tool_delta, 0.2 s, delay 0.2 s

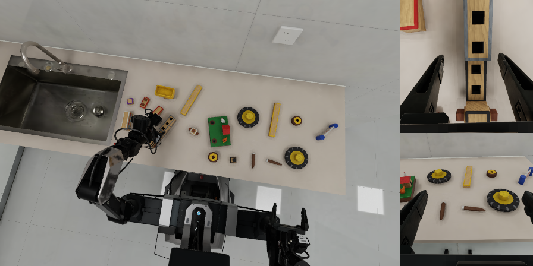R 344 737 -165, 16 2 99, 99 2 -16, 104. L -213 870 181, 29 86 43, 81 2 -59, 56. Camera 950, -1 98 19, 100 1 0

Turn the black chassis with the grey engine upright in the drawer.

L493503519499499500499
